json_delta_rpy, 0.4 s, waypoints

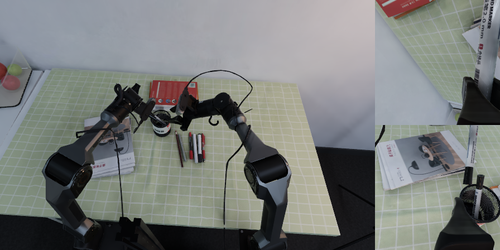R 396 45 220, 14 81 -57, 99 -11 10, 40. L 441 224 220, 55 30 -78, -81 42 -40, 14. Camera -98 -43 910, 55 3 -83, 8 -100 2

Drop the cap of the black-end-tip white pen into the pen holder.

{"right": {"position": {"x": 12.5, "y": 42.3, "z": -24.6}, "rotation": {"roll": 4.1, "pitch": -3.7, "yaw": 9.9}}, "left": {"position": {"x": -27.7, "y": 15.7, "z": -11.3}, "rotation": {"roll": -11.1, "pitch": 0.7, "yaw": 11.1}, "grip": 0.00}}
